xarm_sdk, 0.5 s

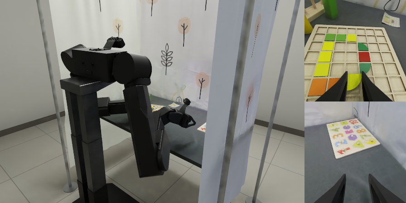R 332 -300 114, 82 -34 -45, -39 -92 0, 38. L 465 148 30, 82 19 -54, 28 -96 8, 23. Camera -559 -776 589, 72 60 -34, 64 -77 0
right.set_servo_cartesian([332.3, -300.5, 113.9, -179.8, -63.2, -22.9])
right.set_gripper_position(322)
left.set_servo_cartesian([465.2, 147.9, 30.4, 171.4, -57.0, 23.3])
left.set_gripper_position(196)

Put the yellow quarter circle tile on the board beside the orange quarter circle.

right.set_servo_cartesian([332.4, -300.3, 113.6, -180.0, -63.3, -22.7])
right.set_gripper_position(326)
left.set_servo_cartesian([458.7, 148.7, 21.3, 171.7, -53.4, 23.5])
left.set_gripper_position(143)
